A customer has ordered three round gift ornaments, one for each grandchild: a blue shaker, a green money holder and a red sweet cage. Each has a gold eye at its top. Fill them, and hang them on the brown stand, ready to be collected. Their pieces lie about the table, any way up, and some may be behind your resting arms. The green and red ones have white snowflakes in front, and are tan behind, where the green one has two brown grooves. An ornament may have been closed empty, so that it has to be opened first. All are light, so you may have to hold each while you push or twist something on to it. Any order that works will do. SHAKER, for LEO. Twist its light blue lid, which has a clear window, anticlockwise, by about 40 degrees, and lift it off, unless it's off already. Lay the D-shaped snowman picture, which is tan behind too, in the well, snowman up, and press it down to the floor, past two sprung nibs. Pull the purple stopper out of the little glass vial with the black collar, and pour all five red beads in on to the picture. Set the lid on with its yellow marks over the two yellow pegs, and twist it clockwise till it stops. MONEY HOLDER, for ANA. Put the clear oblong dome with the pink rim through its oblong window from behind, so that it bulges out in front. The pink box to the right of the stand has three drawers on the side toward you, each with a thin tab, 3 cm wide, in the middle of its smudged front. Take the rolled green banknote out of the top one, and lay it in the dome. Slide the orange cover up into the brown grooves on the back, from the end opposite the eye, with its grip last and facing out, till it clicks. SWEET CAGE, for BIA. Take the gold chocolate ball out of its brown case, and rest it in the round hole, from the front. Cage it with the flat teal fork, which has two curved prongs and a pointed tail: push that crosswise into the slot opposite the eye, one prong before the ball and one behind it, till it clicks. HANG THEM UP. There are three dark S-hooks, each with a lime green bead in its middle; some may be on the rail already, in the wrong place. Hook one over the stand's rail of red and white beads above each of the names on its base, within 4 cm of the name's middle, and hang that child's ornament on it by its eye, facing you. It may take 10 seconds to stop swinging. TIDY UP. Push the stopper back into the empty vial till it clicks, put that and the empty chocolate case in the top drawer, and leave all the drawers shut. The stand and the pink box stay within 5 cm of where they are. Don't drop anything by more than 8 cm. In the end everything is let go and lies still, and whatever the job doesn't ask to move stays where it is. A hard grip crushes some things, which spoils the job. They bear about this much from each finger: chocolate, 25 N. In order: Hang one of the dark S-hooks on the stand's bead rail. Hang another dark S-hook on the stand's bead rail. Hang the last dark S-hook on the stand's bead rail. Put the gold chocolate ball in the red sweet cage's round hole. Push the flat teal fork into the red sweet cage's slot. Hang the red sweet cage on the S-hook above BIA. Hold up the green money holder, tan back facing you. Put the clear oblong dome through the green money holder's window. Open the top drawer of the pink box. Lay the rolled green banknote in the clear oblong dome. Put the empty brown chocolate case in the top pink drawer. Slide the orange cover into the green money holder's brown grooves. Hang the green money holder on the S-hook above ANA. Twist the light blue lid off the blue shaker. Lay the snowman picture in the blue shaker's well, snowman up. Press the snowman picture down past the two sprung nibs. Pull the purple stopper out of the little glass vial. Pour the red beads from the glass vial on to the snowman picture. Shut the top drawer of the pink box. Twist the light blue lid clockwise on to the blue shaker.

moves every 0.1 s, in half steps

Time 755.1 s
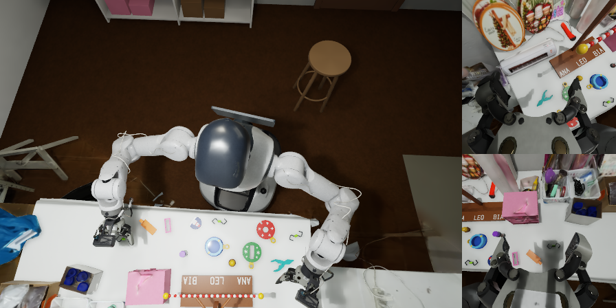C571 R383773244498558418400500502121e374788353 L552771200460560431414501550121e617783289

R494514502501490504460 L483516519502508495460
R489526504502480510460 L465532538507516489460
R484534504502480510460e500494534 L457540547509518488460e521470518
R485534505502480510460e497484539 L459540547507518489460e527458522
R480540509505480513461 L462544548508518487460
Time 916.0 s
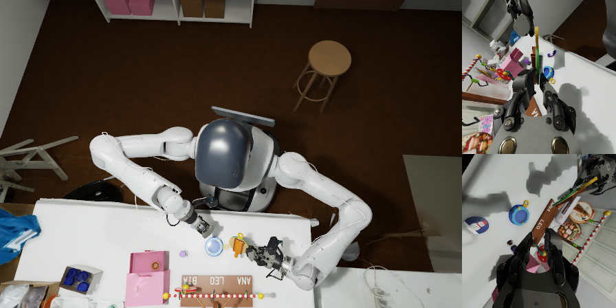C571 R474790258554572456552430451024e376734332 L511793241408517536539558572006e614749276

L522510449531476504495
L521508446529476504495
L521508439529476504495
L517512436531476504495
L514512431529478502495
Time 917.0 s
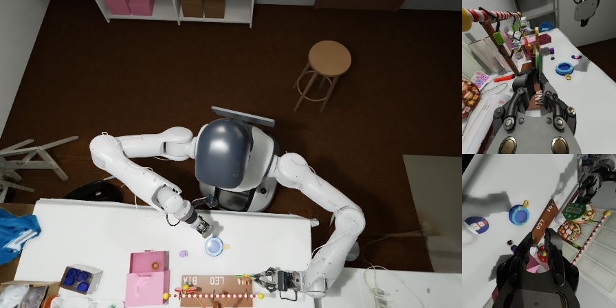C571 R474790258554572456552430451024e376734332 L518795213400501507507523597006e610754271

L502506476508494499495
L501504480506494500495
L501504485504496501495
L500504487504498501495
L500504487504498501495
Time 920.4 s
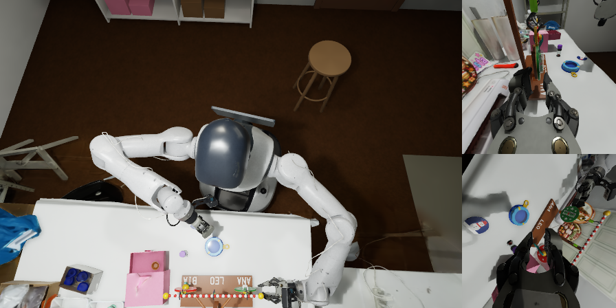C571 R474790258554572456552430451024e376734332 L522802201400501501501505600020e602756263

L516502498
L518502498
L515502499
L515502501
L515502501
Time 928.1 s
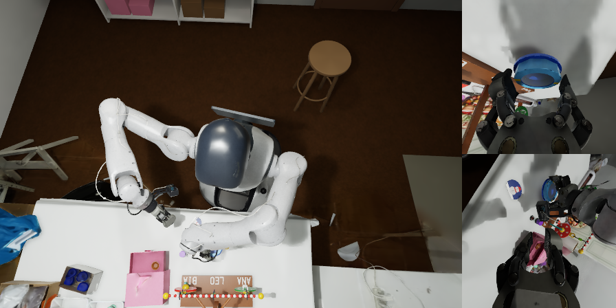C571 R433790269554572457552430451024e376736373 L476825242525596486550500587087e527724262

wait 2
L506500498500484500490
L510500498500468500490
L511502496500464500490
L509502497500464500490
L511502494500462500490
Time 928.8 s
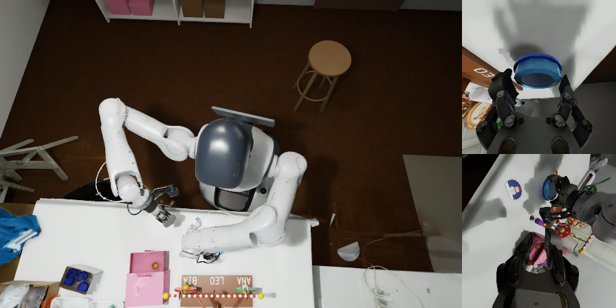C571 R433790269554572457552430451024e376736373 L479826242528596494523500597087e527725262

L511502494500462500490
L511502496500462500490e497496503
L511502496500462500490e498494505
L510498492497464499490
L511500494498464501490
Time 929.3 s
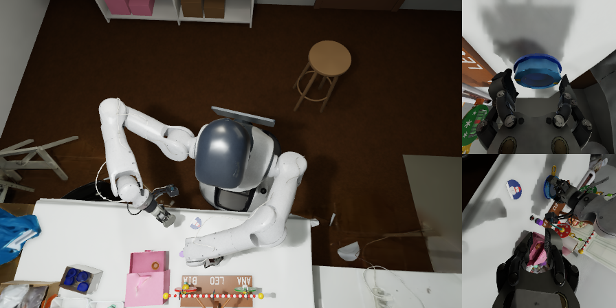C571 R433790269554572457552430451024e376736373 L482826242529596504488500599087e527725262

L511502494500462500490
Re504490501 L511502494500462500490
R520516484503510501476e493500479 L509502497500468500490
R537532467503520503476 L508500497500474500490
R556540467504518501488 L507500495500476500490e501494504
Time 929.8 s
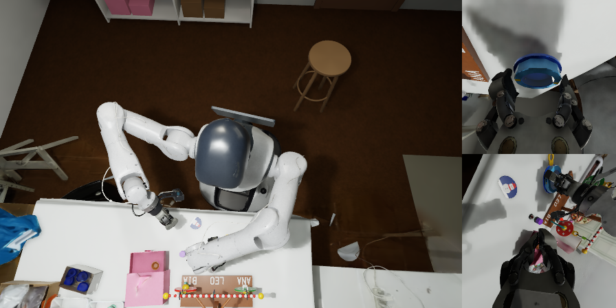C571 R437793264548573451548431445000e375736367 L484827242527596513459499591087e530726260

R541530483504510499500 L505500496500486500490e496490508
R540534486504510501500e508458450 L505500492498484501490
R545536471503518503500e520430427 L505500496498478501490
R550548473506518506500 L507500495500476500490
R536536487506510504500 L504500499500486500490
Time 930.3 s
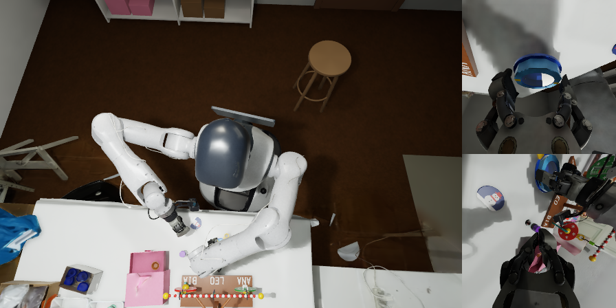C571 R447801257540574446539433437000e378726350 L486827242524596517444500583087e531725260

R539536490506510504500 L505500496500484500490
R548538480505518502500 L506500498500478500490
R558548485506518504500 L507502495500476500490e505494502
R540536494504510505500 L504502499500486500490e499492504
R544536503506510504500 L507500495497486499490
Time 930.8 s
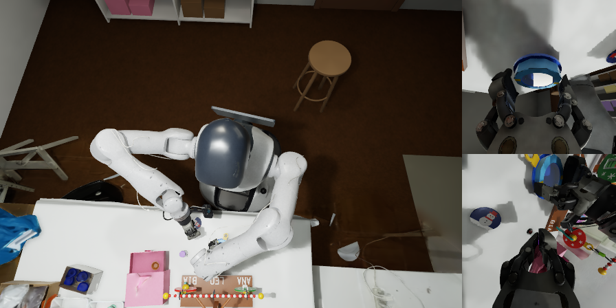C571 R458808252529576442530435430000e387718330 L487827242522595521431500573087e532724260

R554536497505518502500 L506500498498478501490
R566544502506518504500 L507500495500476500490
R546532503503510503500 L505500496500486500490
R548532510503508503500 L503500497500484500490
R554536508503518503500 L506500498500478500490
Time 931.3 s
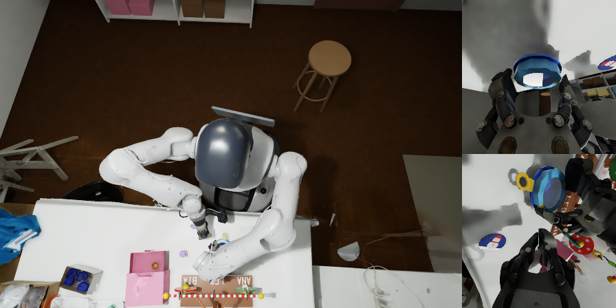C571 R469816252518578440519437424000e400716311 L488827242518595524419500559087e534724259

R564540513503516503500 L508502497498478501490
R548530510503510503500 L506502498500484500490
R540526511503508503500 L504508499501490502490
R536522506503510501500 L503514497501492502490
R535520509503508501500 L504516499500492500490
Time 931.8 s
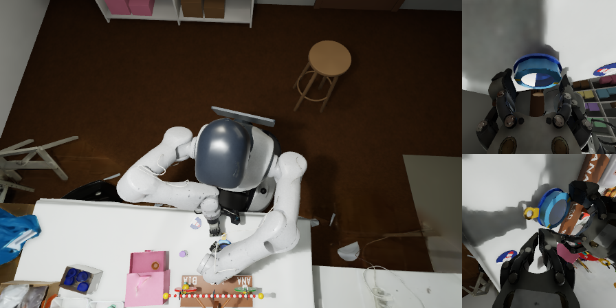C571 R480823254509580440511439421000e415720297 L489829242514596526413500549087e537725258

R528516507502506499500 L502514499500494500490
R524514506502504499500 L502510499500496500490
R518512502500506500500 L502508499
R516508503 L502506499500496500490
R514508503501502502500 L502506499
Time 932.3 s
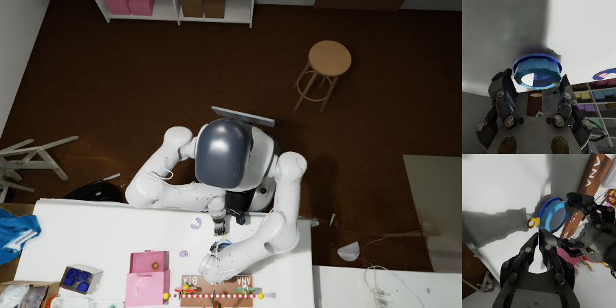C571 R484826255506580440508440421000e421722292 L489831242513596526411500546087e537726257

R511508502503504501500 L502506499
R511508502 L502506499500496500490
R511506502500504500500 L501506497
R507504502 L501504497
R506502500
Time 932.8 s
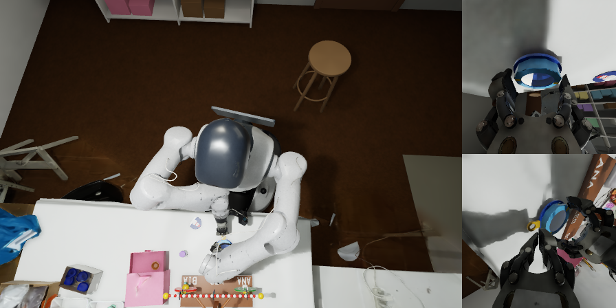C571 R486827255504580441507440420000e425724291 L489832242513595527410500545087e537727257

hold
hold
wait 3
L500506500
L500514500
L501514502
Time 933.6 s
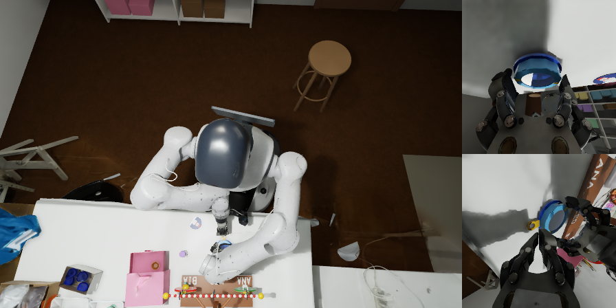C571 R487827255504580441506440420000e425724290 L489834242513596526410500544087e537727256

L501510502
L500508500
L500508500
R500522494 L498504501
R502542487500502500500
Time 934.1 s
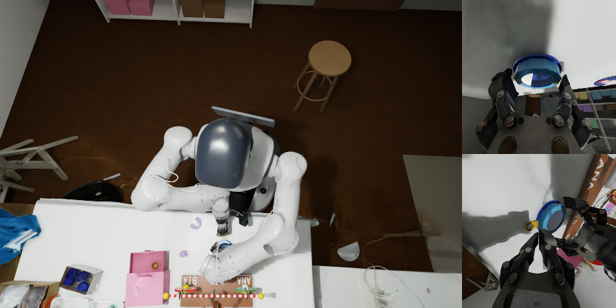C571 R487829254504580440506440420000e426725289 L489835242513596527410500544087e537729256

R499546492
R501538496
R499524498
R499512498
R498506501 L501500502500486500490
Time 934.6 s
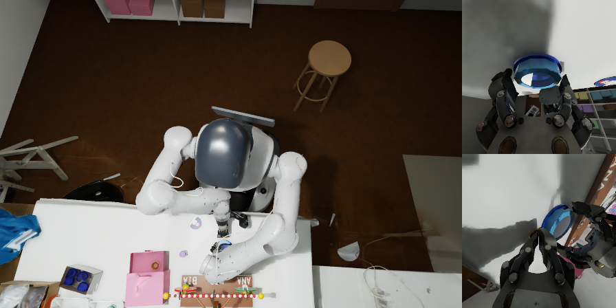C571 R487835253504580440505440420000e429729287 L489835242512596526409500542086e537729256

R498506501 L499500503500472500490
R498506501 L499500504500470500490
R497506503 L499500504503470501490
R497506503 L499500504503468501490
R497506503 L499502504502468499490
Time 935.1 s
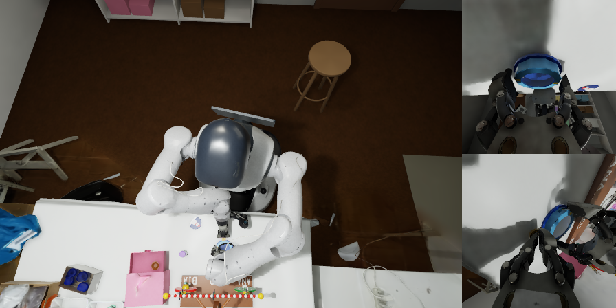C571 R487835253504580440505440420000e429729287 L489835242504596529401500514086e543729254

R497506503 L498500505500470500490
R497506503 L497500503501470502490
R497506503 L499500504503470501490
R497506503 L499500504503468501490e506486506
R497506503 L499500504501468502490e499478509
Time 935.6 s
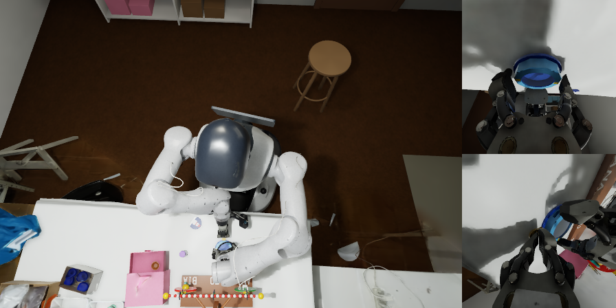C571 R487835252504580440505440420000e429729287 L488835242495596529401499484086e548728254

R497506503 L501502502499470498490
R497506503 L501500504502470499490
R497506503 L499500504500470500490
R499506503 L499500504500484500490e482476515
R499506504 L499500504503500501490e466474519
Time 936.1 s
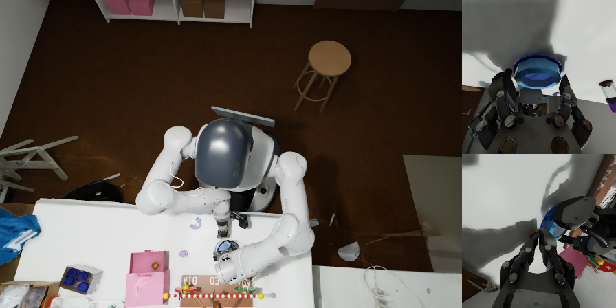C571 R487835252504580440505439421000e429729287 L488835242489596527407500463086e548724256

R498506505 L501500502498504501490
R498506505 L501500502496502499490
R498506505 L501498502493500498490e479478518
R498506505 L501498502493500498490e474474522
R498506505 L501496502493502498490
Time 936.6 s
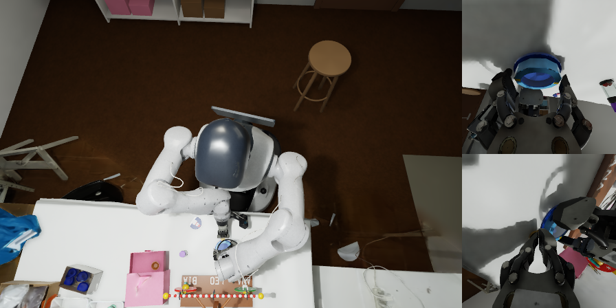C571 R487835252504580440505439421000e429729287 L488835242490597522407498464086e543719259

R498506505 L501492502494500500490
R498506505 L501490502494500500490
R498506505 L501490502494500500490e482476521
R498506505 L499490503494500500490e479474525
R498506505 L501490502493500498490
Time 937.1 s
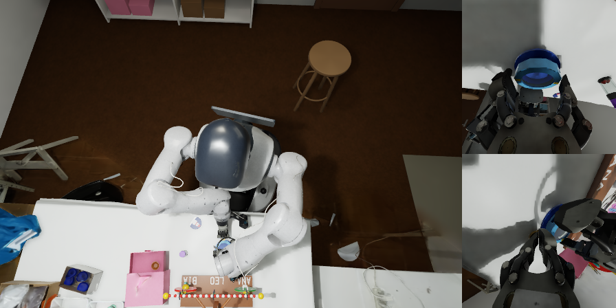C571 R487835252504580440505439421000e429729287 L488833242490598516407496464086e540714263

R498506505 L501488502
R498506505 L501486502
R497494510 L499478503504500501490
R497482516 L499470503507500502490e496486512
R499472515 L498466494505500502490e493484515
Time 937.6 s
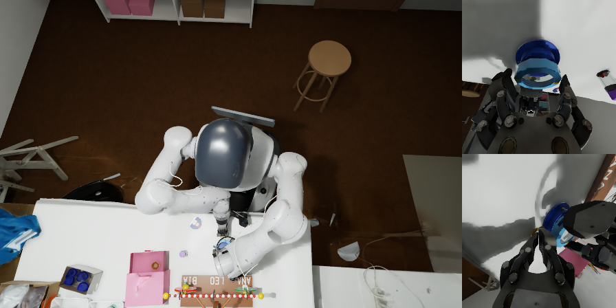C571 R487833255504580441505441420000e428728287 L488828243489598520407497465086e540712265

R500468511 L502468493504500499490
R498480505 L502482495
R498492501 L499494496
hold
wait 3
R472498510515504499540
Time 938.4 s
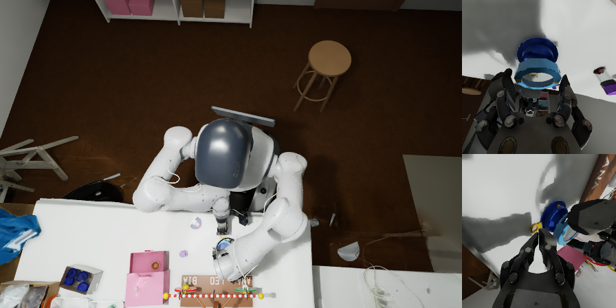C571 R486830256503582443506442418005e425726290 L488825243490597521407498464086e540710267

R444498522529508498540
R459494510516508498540
R459492510516508498540
R443496525529508498527
R460494508518508496513
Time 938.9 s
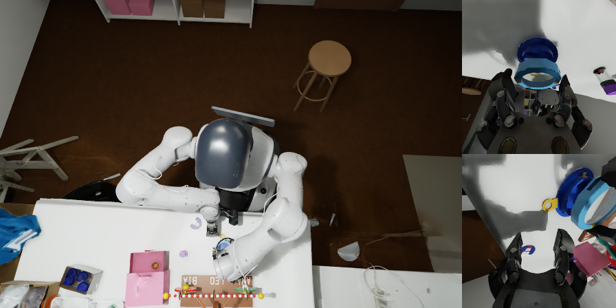C571 R474830262501592462500462408069e410725296 L488825242490597521407498464086e540710267

R458494507516510498500
R442498523528508501500
R458496509516508498500
R462496505514508497500
R457498516521506499500
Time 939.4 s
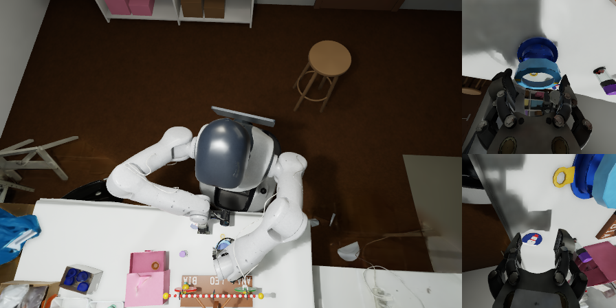C571 R463829267500598480496480402070e401725302 L488825242490597521407498464086e540710267

R455496510519510500500
R474496503511506500500
R480498503508504499500
R477500508511504500500
R477500506509504501500
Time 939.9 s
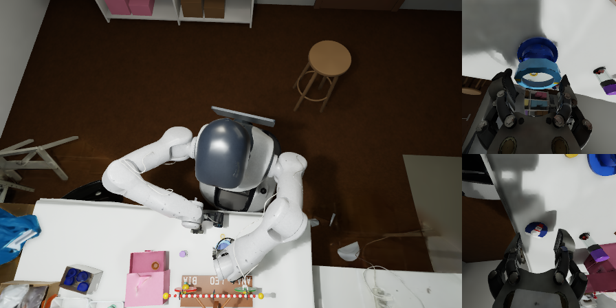C571 R456829270500600491492491401070e396725306 L488825242490597521407498464086e540710267

R482500502506504500500
R484500504506504500500
R486500503506502500500
R486500503506502500500
R486500503504504501500
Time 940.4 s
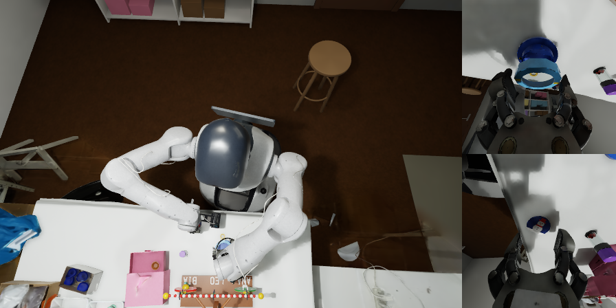C571 R453829271500600497490497401070e394726307 L488825242490597521407498464086e540710267

R486500503504502501500
R492500501
R495500498
hold
hold
R498522501
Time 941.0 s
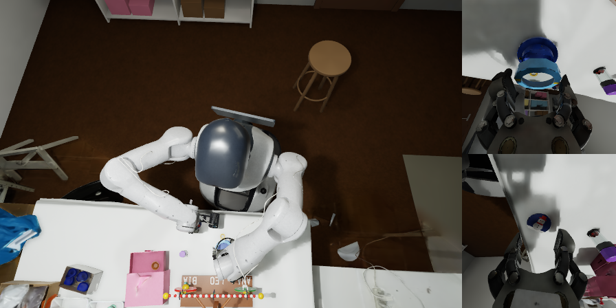C571 R452829271500600498490498401070e394726308 L488825242490597521407498464086e540710267

R498542501
R499542504
R499532503
R500520500
R501514502
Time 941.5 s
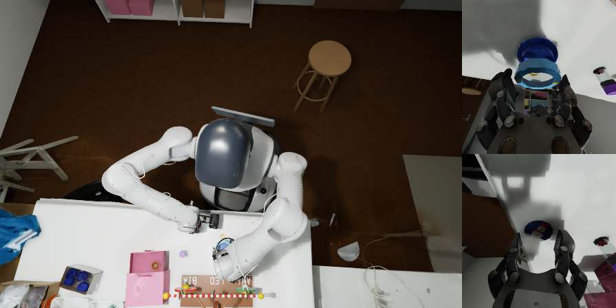C571 R451836271500600499489499401070e394729305 L488825242490597521407498464086e540710267

R501508502500502500460
R500504500500502500460
R500502500500500500460
R500502500500500500460
R500502500500500500460
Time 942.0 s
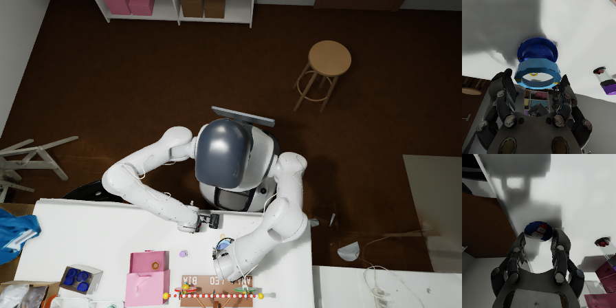C571 R451836271500600499489499401055e394729305 L488825242490597521407498464086e540710267

R500502500500500500460
R500462500
R500422500
R502440493
R499478492
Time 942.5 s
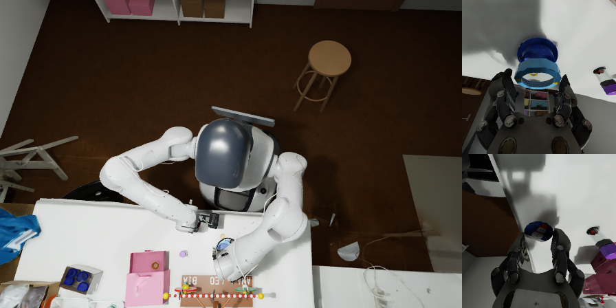C571 R451827271500600499489499401055e394725308 L488825242490597521407498464086e540710267

R500496500
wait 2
R505496496500490500490 L522492520
R512496491500480500490 L543486542
R515498488499476498490 L552484551
R512500491499484498490 L536488534
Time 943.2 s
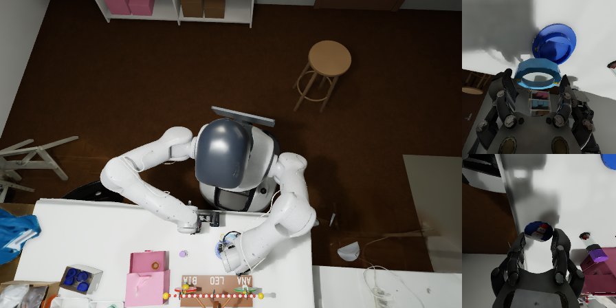C571 R453827270500600499501499400055e395725307 L495823250490597521406498465086e546704271

R512500491500484500490 L542484517
R514498491500478500490 L557478511
R517498488500476500490 L567474514e546468532
R512500491500484500490 L540482511e524478525
R512500491499486498490 L543482495
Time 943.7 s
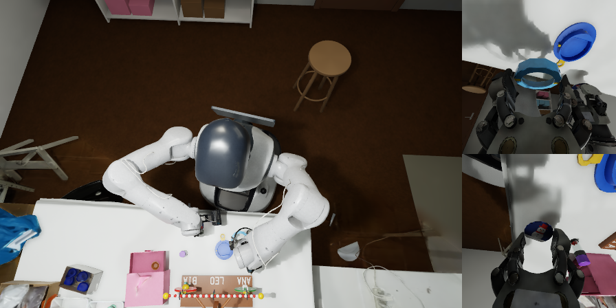C571 R455826267500600499518499402055e397725305 L508818253490597521406498465086e554699276

R514500491499480498490 L555476487
R516498490500476500490 L564472483
R512500493502484499490 L543480489
R514500491499484498490 L539482478
R515500488499478498490 L545478465
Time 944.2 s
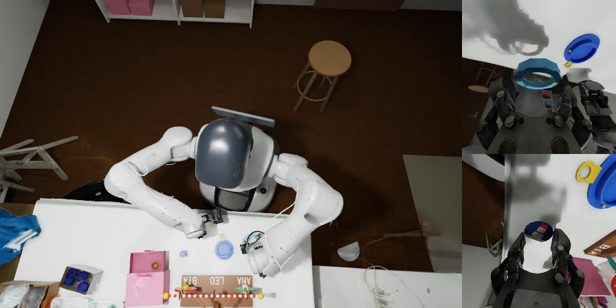C571 R458826265501600499536498407055e398726303 L521812248491597521406499465086e563697279

R517498489500476500490 L551474452
R511500494500486500490 L530484470
R512500493499484498490 L517488460e494504494
R514498491501478497490 L516486443e487510481
R517498489502478499490 L523486428
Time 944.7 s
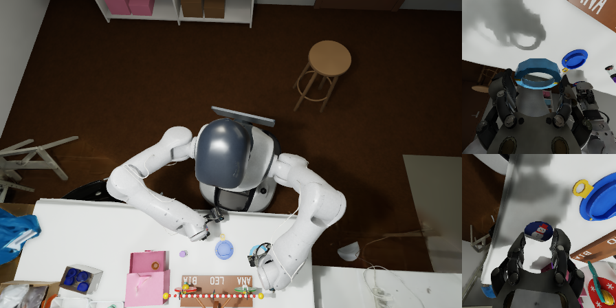C571 R461826262501600499552498415055e400728301 L528807236490597521406498465086e566698278

R512500491500486500490 L515492452
R516500490499478498490 L506500481
R521498486499466498490
R526498484501464497490e555450493
R526498482500464500490
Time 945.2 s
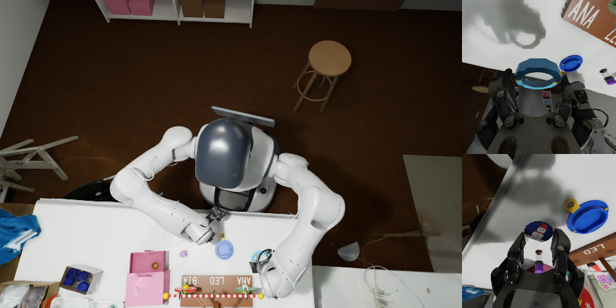C571 R467825259504600500573497431055e404727298 L529807231490597521407498464086e565700276

R513496476498460505490e570440498
R516496479499462503490e552466496
R516496479499464503490
R520496480498464501490
R526498482499464498490
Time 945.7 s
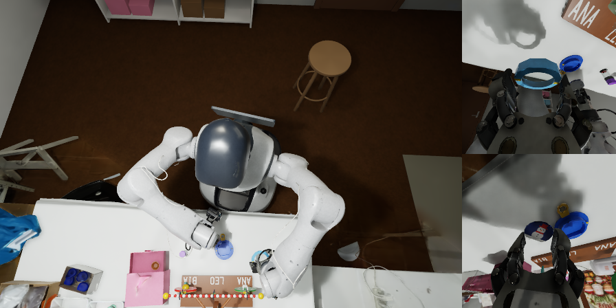C571 R471824254503600499592497461055e415721296 L529807231490597521407498464086e565700276

R526500484501462497490e545480494 Le488496502
R526500484501462497490e564466500 Le488496502
R513496478498464505490
R516496479497464503490
R520498480498462501490
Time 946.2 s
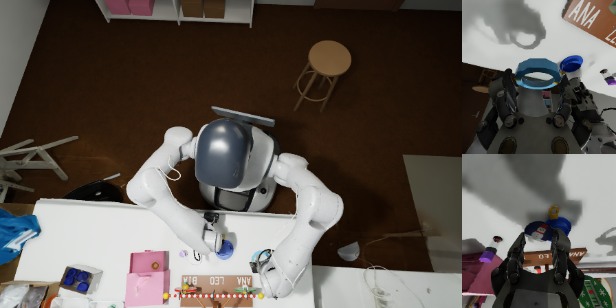C571 R477824249504600500600496496055e425718295 L529807231490597521407498464086e564699276

R521498482500462500490e546490498
R521498482500464500490e546492498
R518498479499464503490
R520498480498462501490
R521500482498462501490
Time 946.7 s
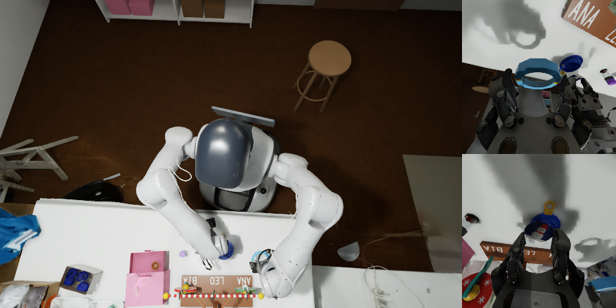C571 R482823245504600501596496528055e434717294 L529807231490597521407498464086e564699276

R522500484500464500490
R521500482500464500490
R521500482500464500490
R514500491500480500490
R509510497500490500490
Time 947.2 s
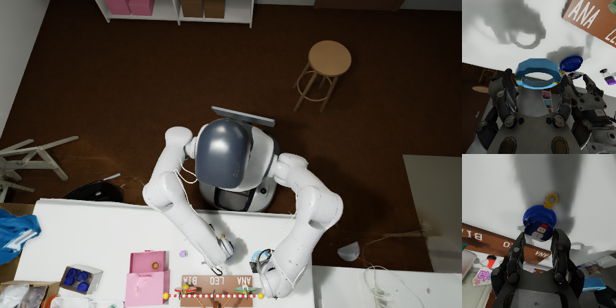C571 R487823241504600502584496555055e438720291 L529807231490597521407498464086e564699276

R506516498502492499490
R506516498502492499490e493520488
R504514499500494500490e491518488
R508512499501496497490
R506512498499494498490
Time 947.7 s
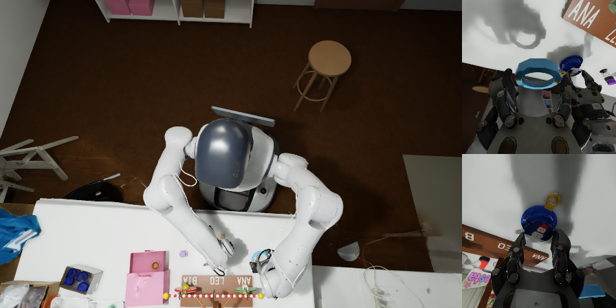C571 R488826240504600502580496560055e438723289 L529807231490597521407498464086e564699276

R506512498500494500490
R504510501
R503506501
Re492508496
Re490506497
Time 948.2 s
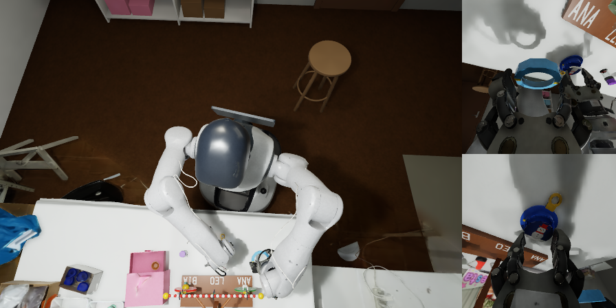C571 R488828240503600502579496562055e438724288 L529807231490597521407498464086e564699276

hold
hold
hold
R500506500
R499512498
R499514498
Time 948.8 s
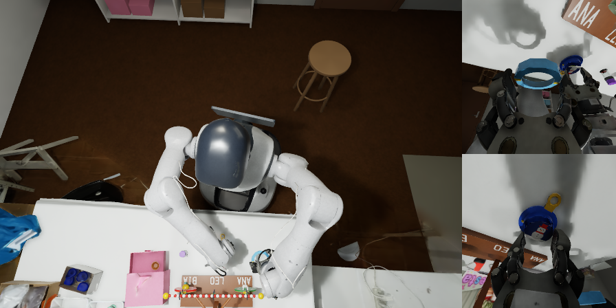C571 R489829240504600503579495561055e438725288 L529807231490597521407498464086e564699276

R497512499
R497510499
R499510498501500502490
R500506500501500502514e495514493
R500504500501500502510e492510495
